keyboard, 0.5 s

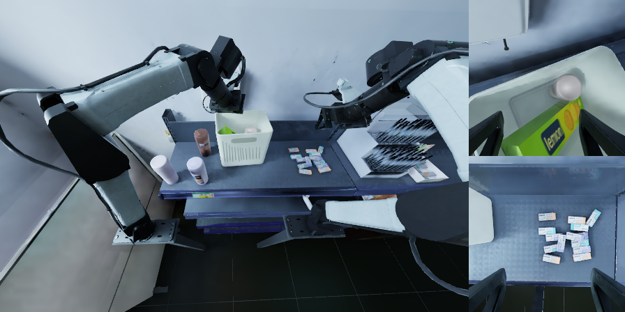R 340 296 364, -2 91 42, 100 0 5, 84. L -3 295 449, 30 79 54, 94 -15 -30, 71. Camera 553, 1 79 61, 100 -2 0

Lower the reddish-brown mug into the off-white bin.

L> a67 f14 s19 k3 e7 j7 x1
